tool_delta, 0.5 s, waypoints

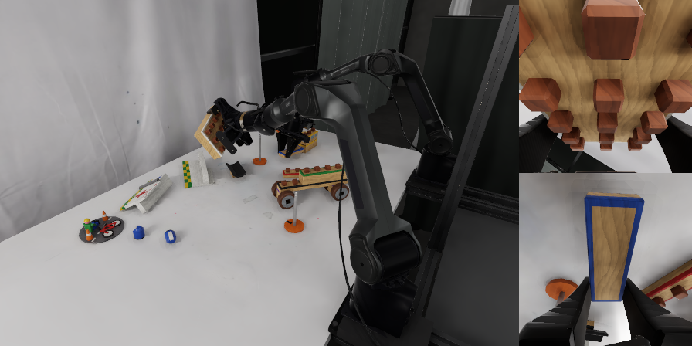R 89 451 1009, -24 96 -15, 63 3 -77, 31. L -118 321 926, -62 29 72, -53 -84 -11, 95. Camera 497, 0 47 88, 100 0 0

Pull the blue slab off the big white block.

R504505507497502501469 L500500500500500500459
